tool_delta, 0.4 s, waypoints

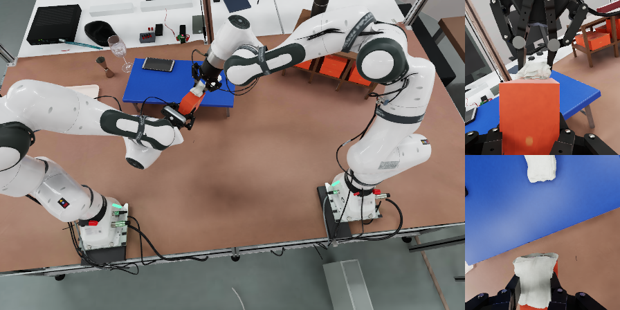R -154 869 727, -46 89 0, 77 40 -50, 37. L -204 909 664, 41 28 87, 80 34 -49, 50. Camera 1136, -2 90 43, 100 2 0

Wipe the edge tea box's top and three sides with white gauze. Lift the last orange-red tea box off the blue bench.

R514509507499493498463 L500497501501500500461
